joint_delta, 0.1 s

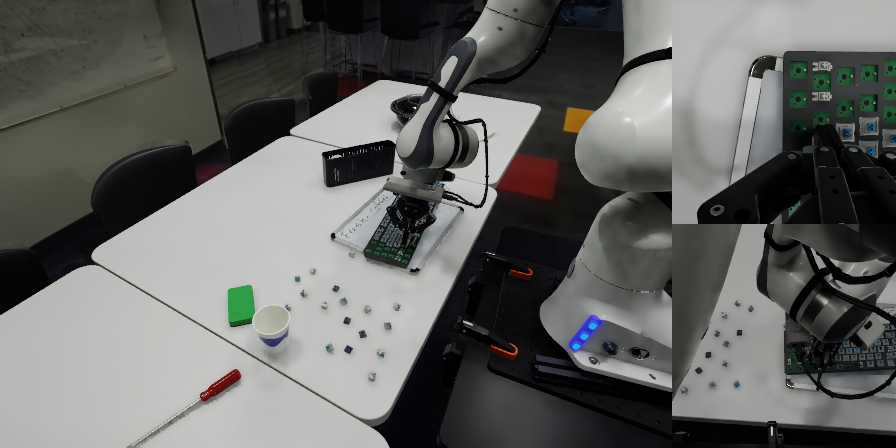R joints -57 38 22 -136 -1 162 47, 391 -182 51, 0 31 -95, 100 8 3, 4. Camera 154 567 689, 41 -68 -60, -87 -50 -2

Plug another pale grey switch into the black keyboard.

R468485524489513485480514
